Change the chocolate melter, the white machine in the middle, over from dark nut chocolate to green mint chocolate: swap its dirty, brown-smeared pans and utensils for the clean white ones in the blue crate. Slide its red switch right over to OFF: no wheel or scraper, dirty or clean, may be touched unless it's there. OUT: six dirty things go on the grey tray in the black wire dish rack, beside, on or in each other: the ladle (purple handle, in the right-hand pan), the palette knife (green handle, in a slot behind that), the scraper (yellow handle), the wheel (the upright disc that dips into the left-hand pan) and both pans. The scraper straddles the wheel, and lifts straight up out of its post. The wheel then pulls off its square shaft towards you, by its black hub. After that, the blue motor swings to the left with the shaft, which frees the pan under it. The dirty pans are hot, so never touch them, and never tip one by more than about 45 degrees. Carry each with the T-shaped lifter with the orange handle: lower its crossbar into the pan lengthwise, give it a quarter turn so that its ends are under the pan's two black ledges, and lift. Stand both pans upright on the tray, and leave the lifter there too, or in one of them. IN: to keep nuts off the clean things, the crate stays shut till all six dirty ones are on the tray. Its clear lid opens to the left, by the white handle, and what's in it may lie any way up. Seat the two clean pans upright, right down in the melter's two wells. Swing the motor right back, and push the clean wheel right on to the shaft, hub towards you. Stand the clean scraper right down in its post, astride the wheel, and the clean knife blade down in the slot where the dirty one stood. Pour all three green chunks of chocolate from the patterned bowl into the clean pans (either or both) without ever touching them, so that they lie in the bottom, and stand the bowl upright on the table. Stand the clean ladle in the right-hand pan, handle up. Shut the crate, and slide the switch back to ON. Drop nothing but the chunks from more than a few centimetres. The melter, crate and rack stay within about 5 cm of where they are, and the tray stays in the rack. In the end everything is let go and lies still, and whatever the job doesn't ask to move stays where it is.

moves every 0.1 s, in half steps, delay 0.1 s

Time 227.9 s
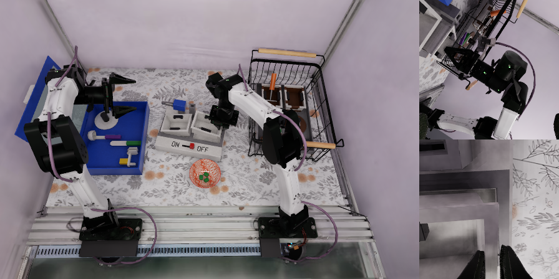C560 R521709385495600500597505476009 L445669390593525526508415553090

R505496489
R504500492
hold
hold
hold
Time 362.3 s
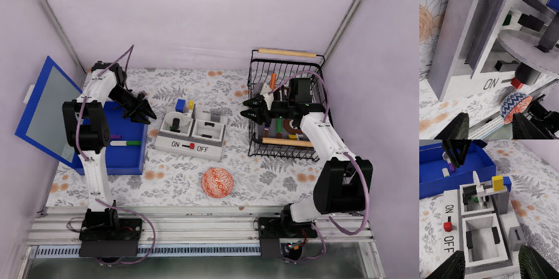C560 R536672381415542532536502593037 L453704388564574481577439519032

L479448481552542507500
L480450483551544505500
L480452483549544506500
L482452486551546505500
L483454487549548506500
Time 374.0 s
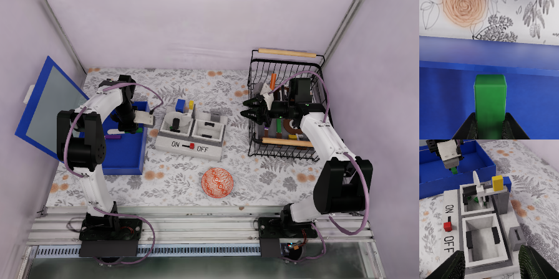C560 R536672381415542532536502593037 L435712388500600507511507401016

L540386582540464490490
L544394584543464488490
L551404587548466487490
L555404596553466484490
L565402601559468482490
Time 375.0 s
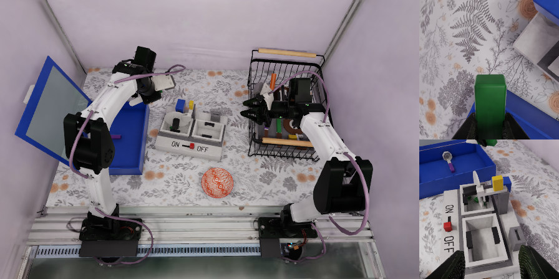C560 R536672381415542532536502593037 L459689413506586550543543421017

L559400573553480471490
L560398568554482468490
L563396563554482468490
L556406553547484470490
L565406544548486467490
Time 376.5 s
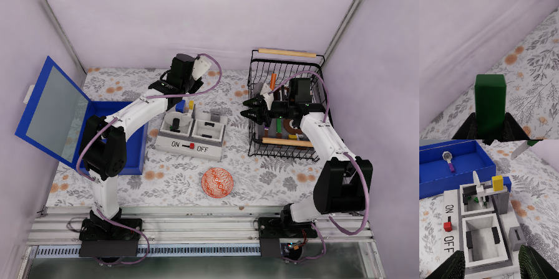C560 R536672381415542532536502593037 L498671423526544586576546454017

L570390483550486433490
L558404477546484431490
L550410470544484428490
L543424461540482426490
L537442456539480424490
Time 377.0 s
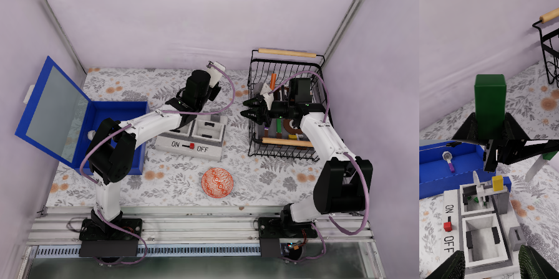C560 R536672381415542532536502593037 L513667416531520593589529464017

L522472456530478436490
L510498463524478445490
L498514470517478455490
L489518478513480463490
L488512487512482469490
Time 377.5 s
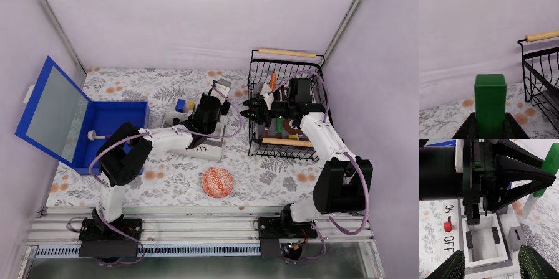C560 R536672381415542532536502593037 L519676406526509596596512473017

L487506492513486473490
L489498495512488476490
L489496498510492480490
L490490500510494483490
L491486502511494485490
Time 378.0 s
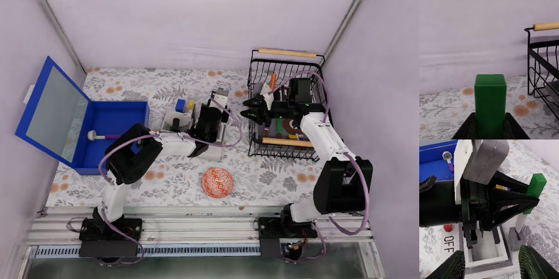C560 R536672381415542532536502593037 L518683405522508597597508478017

L494488502511496485490
L494490502509496486490
L496492501509496486490
L494490502509496486490
L494484502509496486490
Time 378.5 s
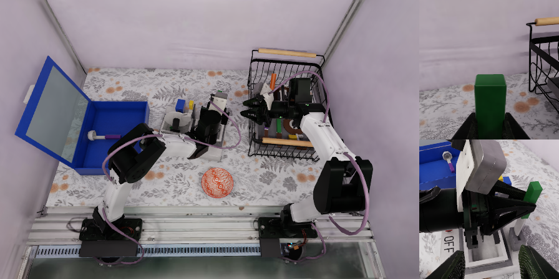C560 R536672381415542532536502593037 L517686405521507597597507478017

L496480501511496487490
L496478501509498488490
L496478501509498488490
L496478501509498488490
L496478501507498490490
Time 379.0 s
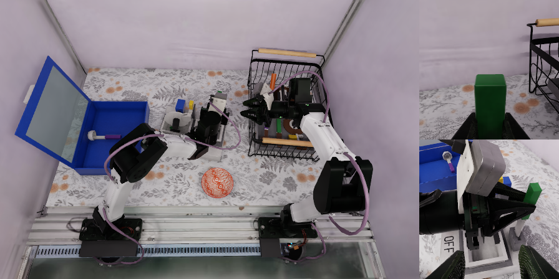C560 R536672381415542532536502593037 L517686405521506598597506479017

L496478501507498490490
L496482501506498491490
L496486501505498494490
L497492500
L498496501
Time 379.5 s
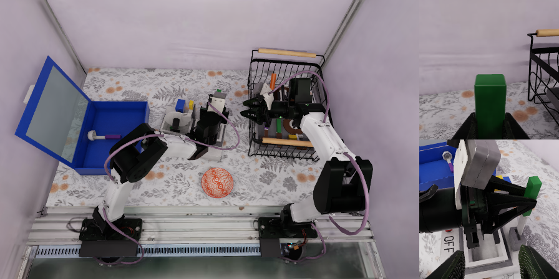C560 R536672381415542532536502593037 L517683405520502598598502480017

hold
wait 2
L503510500
L503516500496500505490
L504522502496500505490
L506524501496500505490
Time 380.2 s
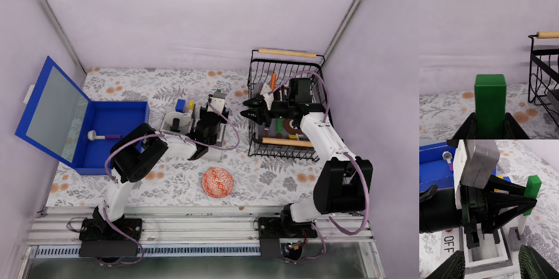C560 R536672381415542532536502593037 L517684405520502598598502480017

L506524501496500505490
L506524501496500505490
L507522502496502505490
L507526502495502506490
L502536503497500502490
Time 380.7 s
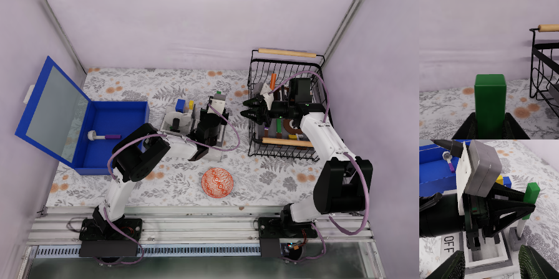C560 R536672381415542532536502593037 L517687405519503598598503481017

L500546503497500500490
L498548504
L501556502496504501490
L502562503492506503490
L504566502492506506490
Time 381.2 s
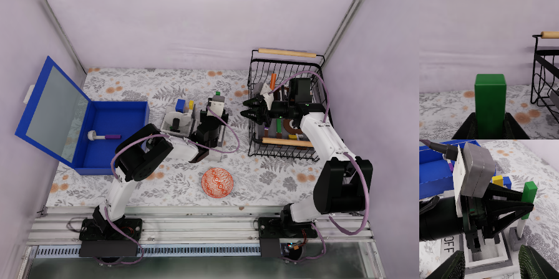C560 R536672381415542532536502593037 L516687405517498599599499483017

L502572503490506507490
L502578503487506509490
L502580503485506511490
L505580504485508513490
L505580504483508515490
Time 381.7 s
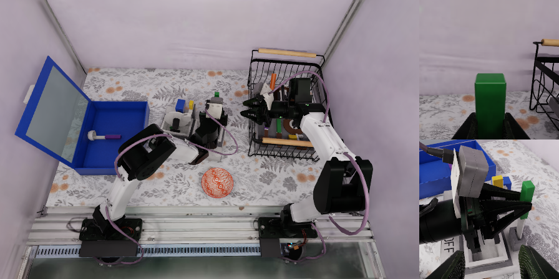C560 R536672381415542532536502593037 L516688405516495599599496484017

L505568504483508515490
L507546502488506511490
L506530501490504510490
L504528499492504509490
L504526499492504509490
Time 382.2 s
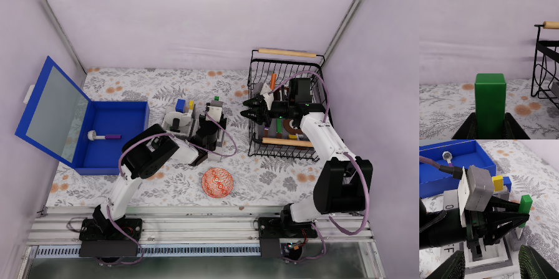C560 R536672381415542532536502593037 L516694405518499598598498482017

L504524499493504508490
L502520499493502508490
L500516497495500506490
L499512498496500505490
L497510500
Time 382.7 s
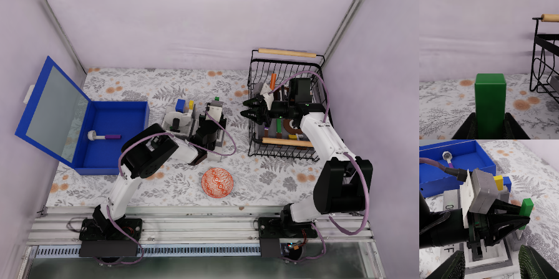C560 R536672381415542532536502593037 L516696406520501598598499480017

L496510501
L496508501
L494508499
L497508500
L497508500
L497508500
L497508500
L499508498
L499506498
L499506498
L499504498
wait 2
L497502500498498501516
L497502500498498501516
L498502501498498501514
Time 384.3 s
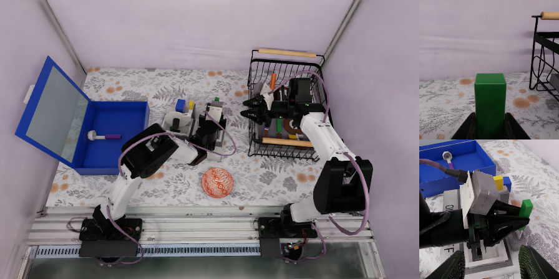C560 R536672381415542532536502593037 L515702405520508598598505480030

L508462507511500487500
L510446510516500481500
L512442509517500480500
L512444509516500481500
L510448507514500482500
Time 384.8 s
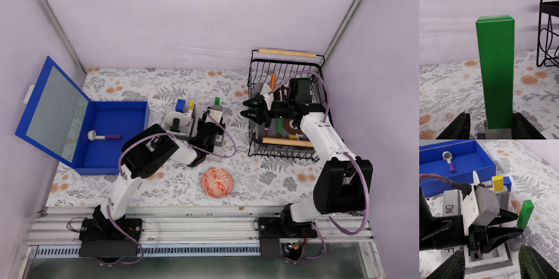C560 R536672381415542532536502593037 L515703404519510598598507480031

L506452478514500482500
L500464443511502487500
L492484439505502494500
L490478435503506500500
L488444449506508501500
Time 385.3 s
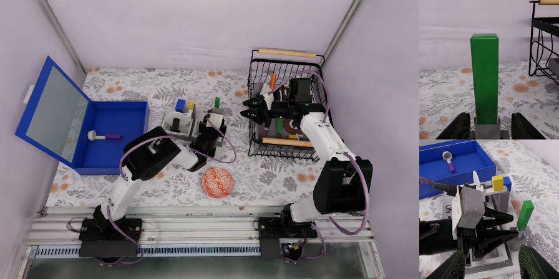C560 R536672381415542532536502593037 L517702397522506597597504478031

L474402467508510514500
L463378480510514527500
L460386500506514542500
L457414516500514554500
L457460529493512565500
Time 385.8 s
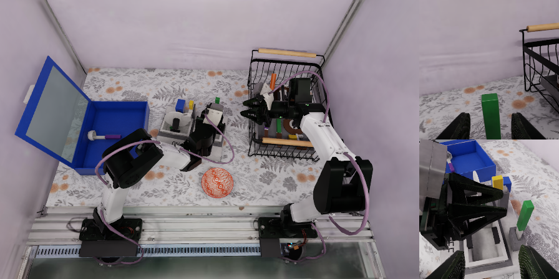C560 R536672381415542532536502593037 L512680396525500597596514475031

L463492534486510572500
L467500539485510571500
L466494538484512569500
L457492536483510565500
L450492537482510563500
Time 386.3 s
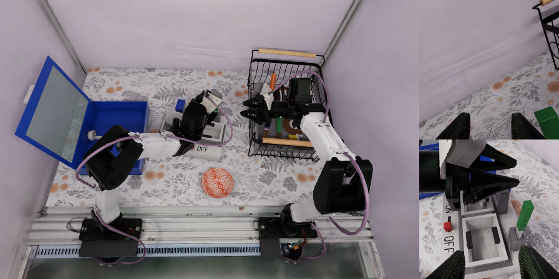C560 R536672381415542532536502593037 L505679406523516596583548472031

L445496533479510560500
L440500529477510559500
L433506524474510559500
L428506520471510559500
L423508514470512557500
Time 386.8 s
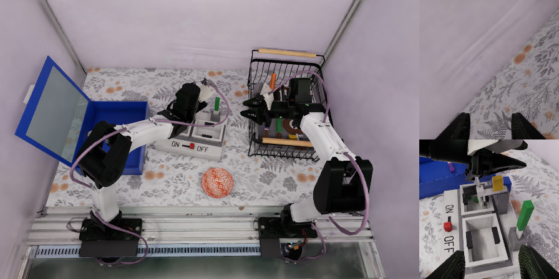C560 R536672381415542532536502593037 L493680416515536592560570463031

L418510510469512555500
L414516504465512553500
L410522499462512553500
L407526491460514550500
L405536485455514550500
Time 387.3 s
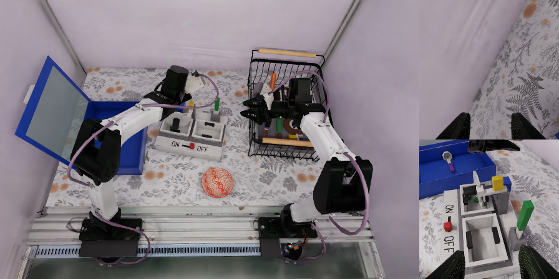C560 R536672381415542532536502593037 L479680421505551586539578451031

L402548478451514548500
L403552472449514545500
L430554472458512534500
L430562465454512532500
L428562459450512530500
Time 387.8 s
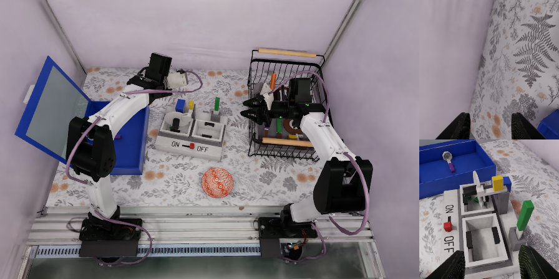C560 R536672381415542532536502593037 L462682420494567574519574435031

L438550463458512524500
L425546458455510523500
L420550449452510523500
L434546451455510520500
L428550446454510519500
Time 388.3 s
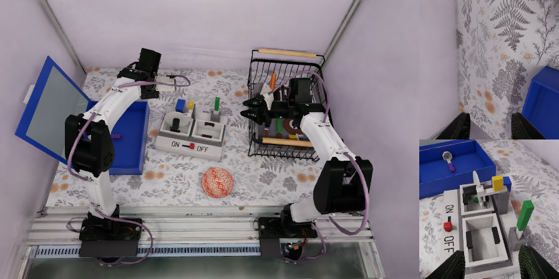C560 R536672381415542532536502593037 L449687418486579560507562422031

L426554440450510517500
L435550441453510514500
L431550437452510513500
L428552429449510512500
L438548429452508508500
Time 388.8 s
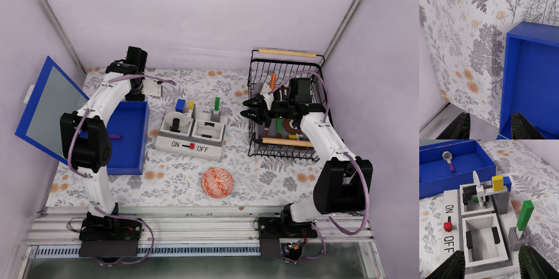C560 R536672381415542532536502593037 L436692412480587544499545411031

L436552426450506507500
L436556423449506505500
L439558421451506504500
L443564415452504503500
L448566409454502502500
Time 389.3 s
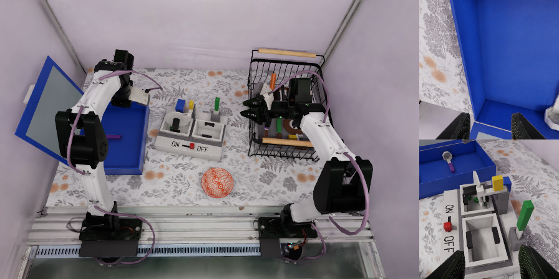C560 R536672381415542532536502593037 L423698405475593527496527404031

L454574400451500501500
L466570406454500499500
L472562411462498498500
L480560418466498498500
L485560419467498499500
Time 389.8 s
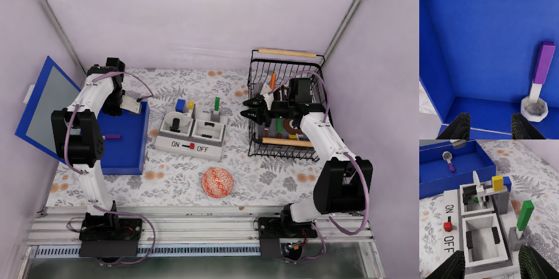C560 R536672381415542532536502593037 L416707396473596513497512401031

L485548429474498499500
L488538439479498498500
L489532444482496499500
L488524447482496499500
L491522447482496499500
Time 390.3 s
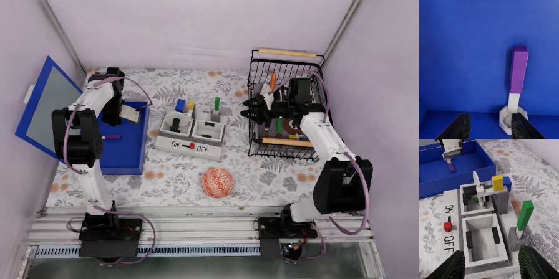C560 R536672381415542532536502593037 L415713391473596507498506400031

L490522445482496499500
L490524443482496499500
L490520445482498499500
L493514450484498499500
L494508455486498498500
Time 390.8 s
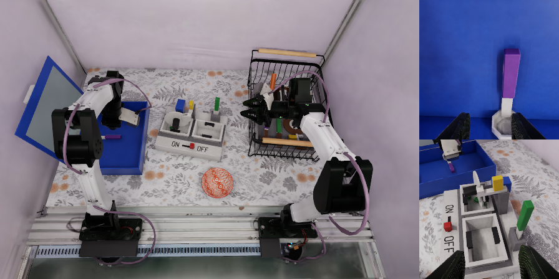C560 R536672381415542532536502593037 L414715389473596504498504400031

L495508456486498498500
L496506454484498499500
L496506454484498499500
L496504458486498498500
L498496470492498499500
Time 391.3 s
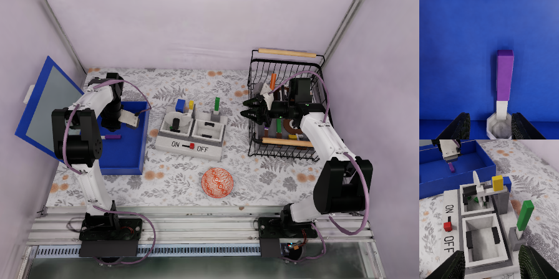C560 R536672381415542532536502593037 L413718386473596500499500400031

L500492483
L501490492
L503492498
hold
hold
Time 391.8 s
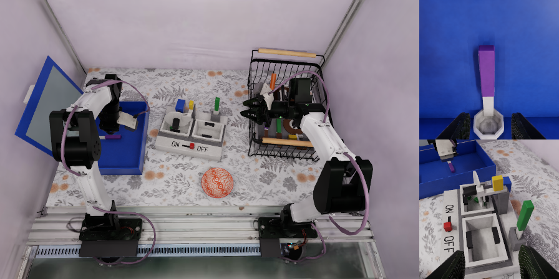C560 R536672381415542532536502593037 L413716384473596499500499400031

L501504502
L501504502
L501504502
L501504502
L501504502
L501502502
hold
L501502504
L494526509
L489544513
L488550511503500500500
L484556509
L484558505
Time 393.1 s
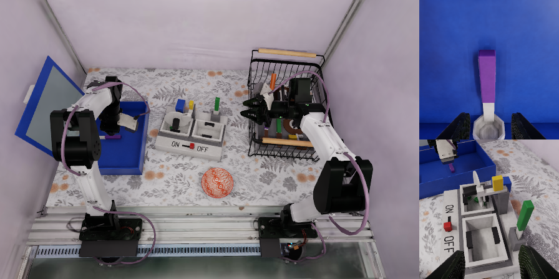C560 R536672381415542532536502593037 L412720384473596500500500400031

L485554506497502500500
L485550506
L488540507
L490538503
L490536500
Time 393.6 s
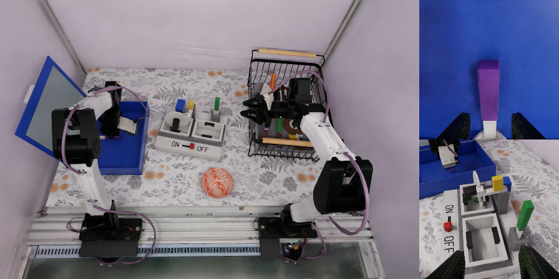C560 R536672381415542532536502593037 L411725384473596501500501400031

L489538498
L488540497493500500500
L488540497493500500500
L490534497494500499500
L492528499
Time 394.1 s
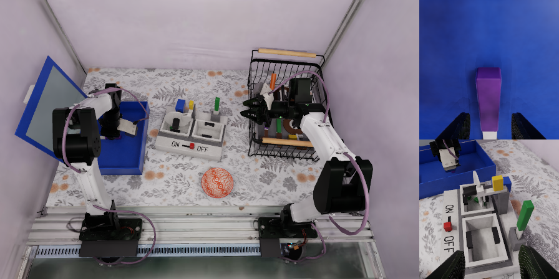C560 R536672381415542532536502593037 L410728384473596500500500400031

L493524498
L494522499
L493522498
L495520496494502499500
L495518496494502499500
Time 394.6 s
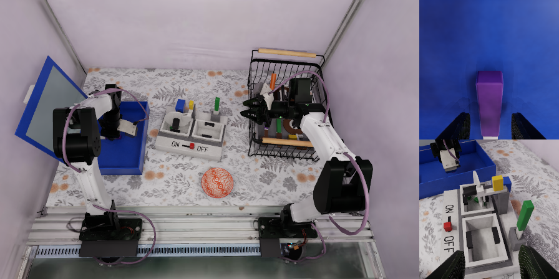C560 R536672381415542532536502593037 L409730384473596500500500400031

L496512498
L500504500
hold
hold
hold
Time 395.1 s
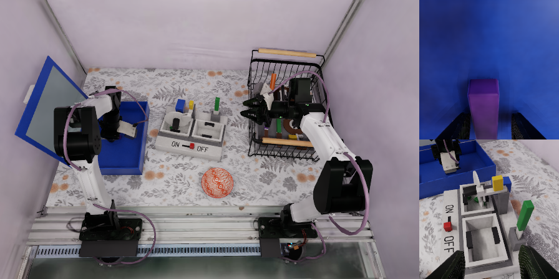C560 R536672381415542532536502593037 L409731384473596498499498400031

L501498502500500500476
L501498502500500500476
L501498502500500500485
L501498502500500500493
L501498502500500500493
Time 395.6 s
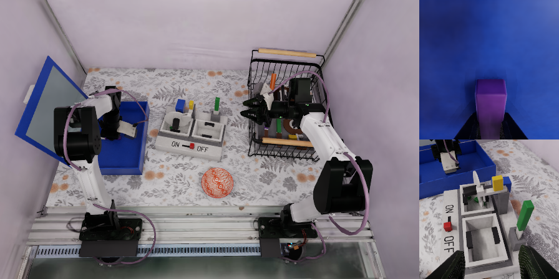C560 R536672381415542532536502593037 L409731384473596498499498400015

L501498502500500500493
hold
hold
L501498504
hold
L501498504
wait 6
L501470494
L500442490497498500490
L505420484494502499490
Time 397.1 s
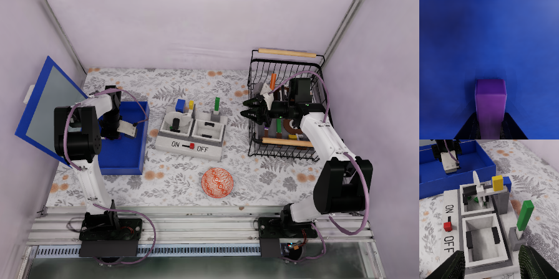C560 R536672381415542532536502593037 L409729384474596497499496400015

L509404478493504500490
L526394468492506496490
L540388460494504492490
L567382473504498485490
L585382484512488479490
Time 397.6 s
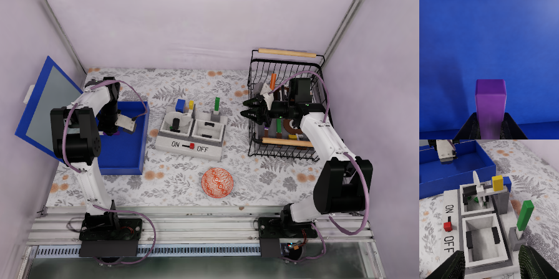C560 R536672381415542532536502593037 L413716382477597493497493400015

L595388497518476474490
L598396502523470471490
L597406501522466469490
L597412501522464466490
L595416505522462466490
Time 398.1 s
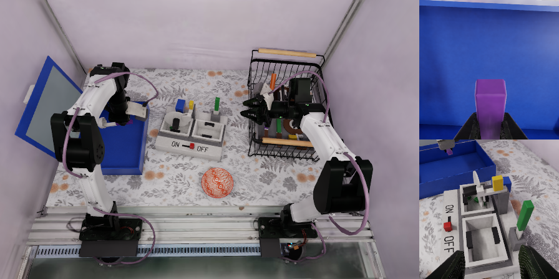C560 R536672381415542532536502593037 L431701385492600503509503400015

L593420509522462466490
L568432505519470471490
L569434506519472471490
L572432510519472469490
L563436508518476474490
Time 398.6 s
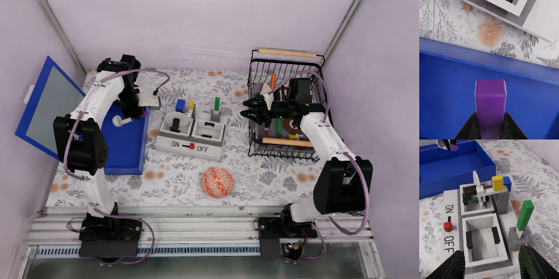C560 R536672381415542532536502593037 L446694388506599510527507404015

L571430512522476469490
L579426514522474466490
L566430516522478469490
L574424523524478465490
L581422525526478461490
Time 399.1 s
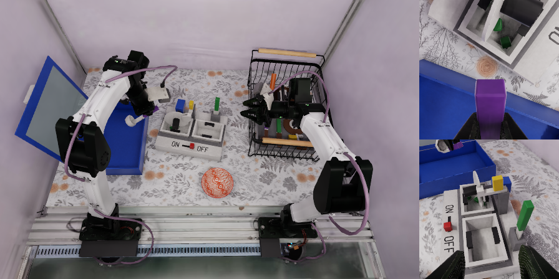C560 R536672381415542532536502593037 L456689389516598515538507408015

L571428522524480465490
L582422524525482459490
L588416525525482457490
L576418526525482459490
L585414524525484457490
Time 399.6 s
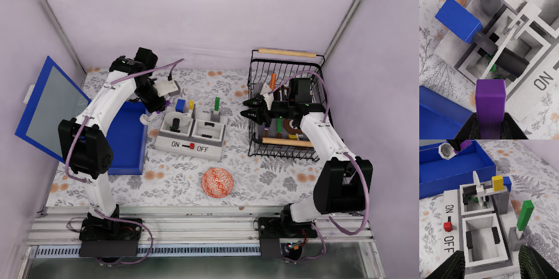C560 R536672381415542532536502593037 L469685391529593522549505413015

L589410524526484454490
L581412522525486457490
L588410522526488454490
L593410521526490451490
L583416518524492455490
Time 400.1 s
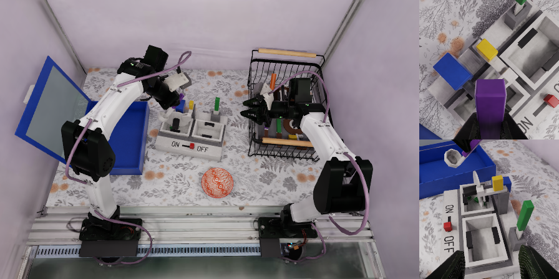C560 R536672381415542532536502593037 L482679395543585530556501417015

L591420515523494451490
L593424511522494449490
L584428510522496452490
L592424510525498449490
L597418511530500446490
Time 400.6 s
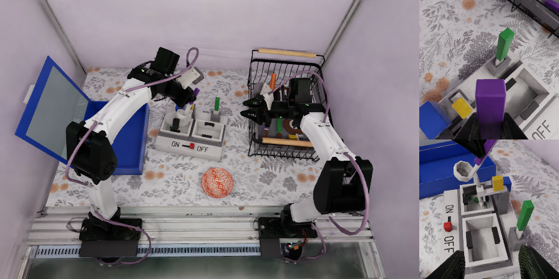C560 R536672381415542532536502593037 L497675396557574536559493419015

L584420510530502450490
L591422503537504446490
L594422500543506444490
L573424501539504452490
L570430493546506451490
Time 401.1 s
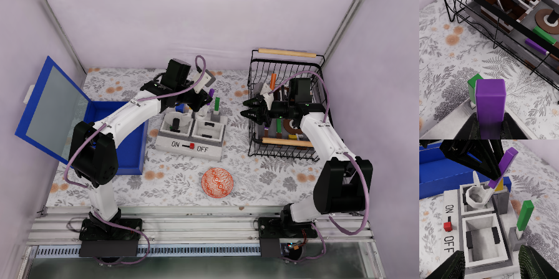C560 R536672381415542532536502593037 L512678395570559541557489418015

L560434491552504449490
L544466475554502453490
L526478471555500457490
L517450480552498462490
L506436491546496468490
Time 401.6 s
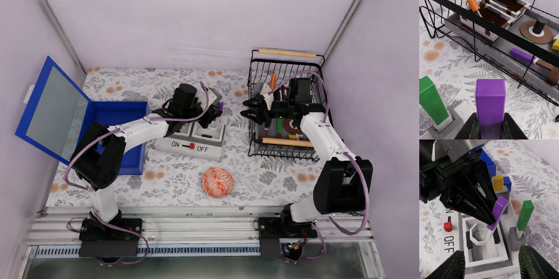C560 R536672381415542532536502593037 L519691389578544544553493415015

L498426501541494472490
L493444498533494478490
L490462493527494483490
L494456495524496485490
L499454498524496485490
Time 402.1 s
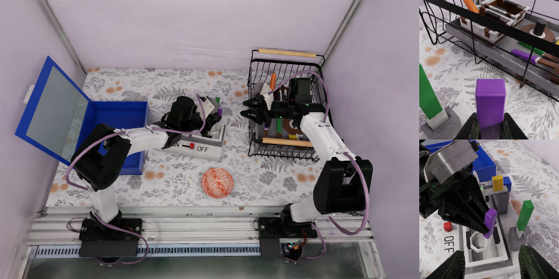C560 R536672381415542532536502593037 L518693388579537549554497416015

L500454500522498486490
L500462500519498486490
L499470498518498487490
L500476500516498488490
L500480500515498489490
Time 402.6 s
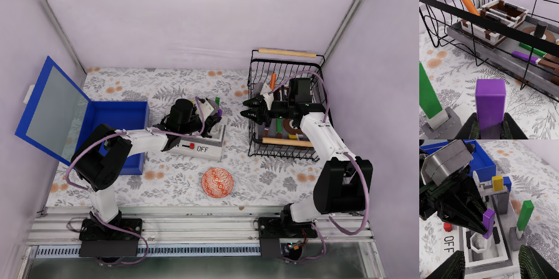C560 R536672381415542532536502593037 L518693387579535551554499416015

L501484502515498489490
L500486500513498491490
L500486500513498491490
L500480500513498491490
L501474502513498491490
